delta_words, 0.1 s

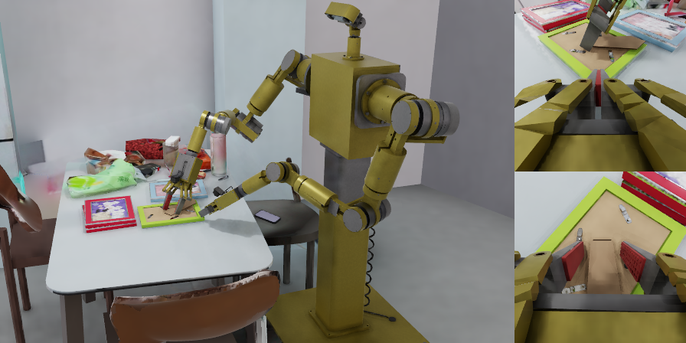R -305 833 1894, -33 85 -42, -79 -1 61, 53. L -188 828 1850, -70 59 41, 49 -1 87, 0. Camera 861, 0 34 94, 100 0 0

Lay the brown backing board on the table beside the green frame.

R right 1 away 1 close 3 L right 1 down 2 tipaway 0
